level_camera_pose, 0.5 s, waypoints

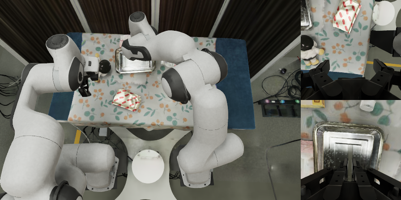R -69 1091 642, 1 100 0, 12 0 -99, 8. L -293 878 361, 1 100 -4, 6 -4 -100, 85. Camera 1171, -1 95 31, 100 2 0
R483773411501600500512500401008 L427720340501600496506496400085

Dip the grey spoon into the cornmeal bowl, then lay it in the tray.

R479782412501600500512500401000
